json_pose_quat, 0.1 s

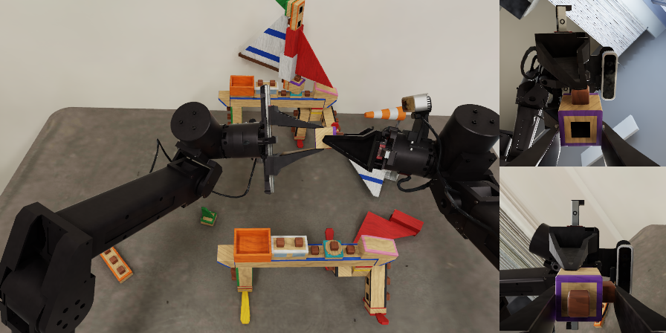R 377 -114 348, 27 96 -1, 75 -21 -63, 42. L 372 -91 355, -11 -97 20, 66 8 75, 31. Camera 6 11 716, 65 0 -76, 2 -100 1
{"right": {"position": [0.377, -0.114, 0.348], "rotation": [0.589, -0.676, -0.214, -0.386], "gripper": 0.042}, "left": {"position": [0.372, -0.091, 0.355], "rotation": [0.711, 0.606, 0.182, -0.307], "gripper": 0.031}}

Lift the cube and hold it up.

{"right": {"rotation": [0.589, -0.677, -0.213, -0.386], "gripper": 0.056}, "left": {"position": [0.371, -0.091, 0.355], "rotation": [0.711, 0.607, 0.180, -0.306], "gripper": 0.000}}
